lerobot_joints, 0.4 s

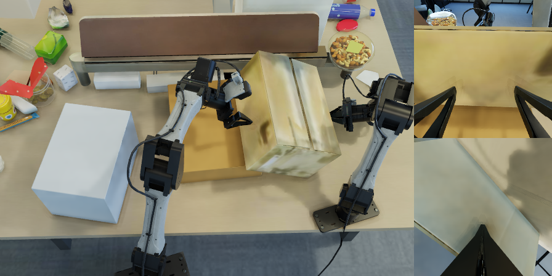R joints -39 121 72 -84 -67 -4, 304 -357 95, 37 88 -29, -69 5 -72, 0. L joints -35 125 114 -48 51 50, 351 -91 193, -17 -82 -54, -98 18 3, 98. Camera -350 255 1276, 50 -16 -85, -30 -95 0
{"right_j1.pos": -38.8, "right_j2.pos": 120.8, "right_j3.pos": 72.0, "right_j4.pos": -84.0, "right_j5.pos": -66.6, "right_j6.pos": -4.0, "right_grip.pos": 0, "left_j1.pos": -34.7, "left_j2.pos": 125.1, "left_j3.pos": 114.3, "left_j4.pos": -48.1, "left_j5.pos": 50.7, "left_j6.pos": 50.0, "left_grip.pos": 100}

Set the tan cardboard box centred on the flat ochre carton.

{"right_j1.pos": -35.6, "right_j2.pos": 117.6, "right_j3.pos": 70.9, "right_j4.pos": -87.3, "right_j5.pos": -77.0, "right_j6.pos": -0.4, "right_grip.pos": 0, "left_j1.pos": -38.0, "left_j2.pos": 129.1, "left_j3.pos": 114.3, "left_j4.pos": -47.6, "left_j5.pos": 50.4, "left_j6.pos": 50.7, "left_grip.pos": 100}
